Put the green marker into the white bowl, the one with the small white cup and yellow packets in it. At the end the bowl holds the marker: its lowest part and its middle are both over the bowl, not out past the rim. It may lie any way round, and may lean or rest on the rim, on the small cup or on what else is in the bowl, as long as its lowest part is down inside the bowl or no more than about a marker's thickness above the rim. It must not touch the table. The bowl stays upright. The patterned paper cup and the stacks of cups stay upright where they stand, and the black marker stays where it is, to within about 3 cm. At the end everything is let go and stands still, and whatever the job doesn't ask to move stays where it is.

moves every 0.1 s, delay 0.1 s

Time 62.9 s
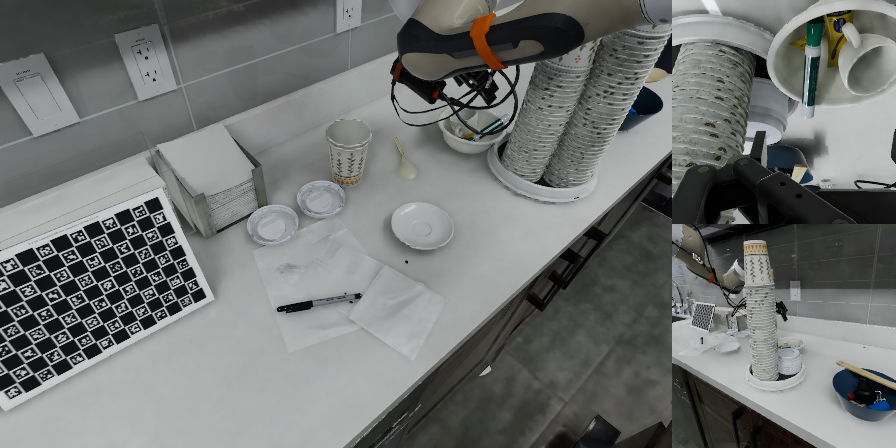C548 R574610436560578521459507591087e602532326

hold
hold
hold
hold
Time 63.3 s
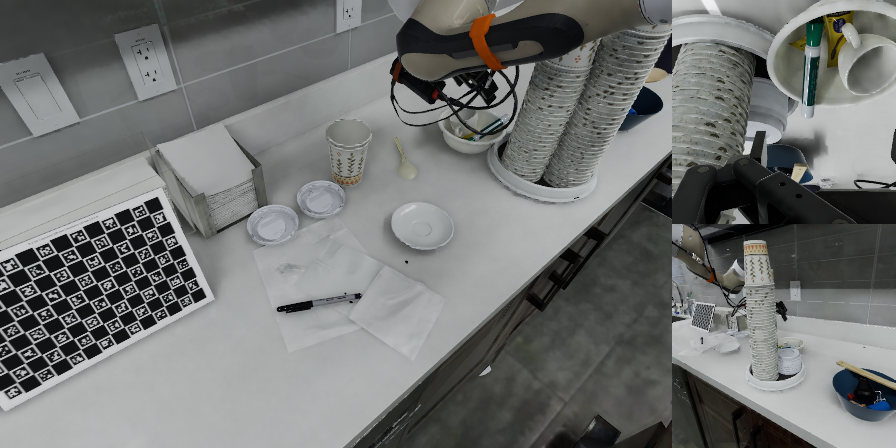C548 R573610435560577521458507591087e602532326

hold
hold
hold
hold
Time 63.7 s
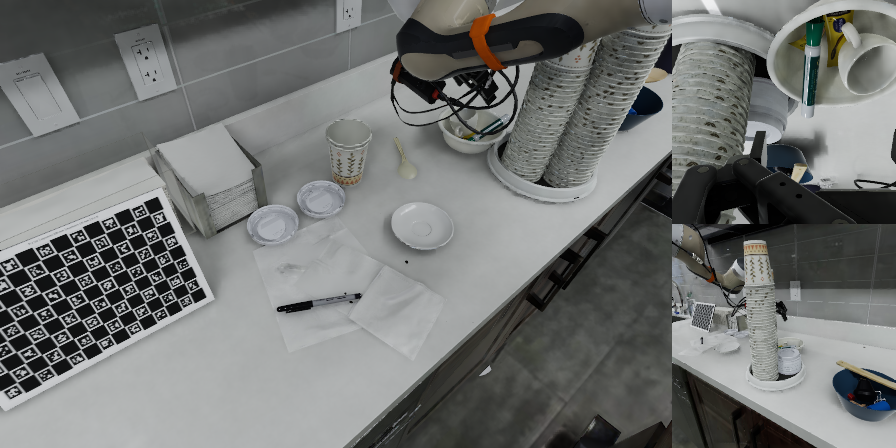C548 R573610435560577521458507591087e602532326

hold
hold
hold
hold
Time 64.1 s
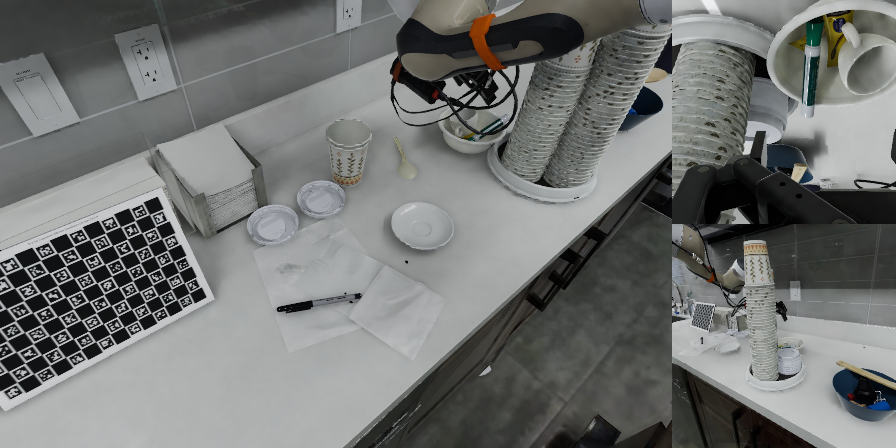C548 R573610435560577521458507591087e602532326

done
